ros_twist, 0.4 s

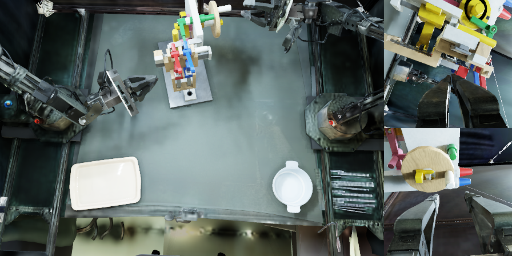R 241 -130 275, -4 100 0, -1 0 100, 35. L 50 120 211, 55 -83 -2, 38 22 90, 0. Camera -303 -5 972, 27 2 -96, 4 -100 -1

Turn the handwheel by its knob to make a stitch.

right_twist: {linear: {x: 0.000, y: 0.000, z: 0.000}, angular: {x: 0.00, y: 0.00, z: 0.00}}
right_gripper: {position: 0.035}
left_twist: {linear: {x: 0.013, y: -0.007, z: -0.030}, angular: {x: 0.00, y: -0.05, z: 0.04}}
left_gripper: {position: 0.000}
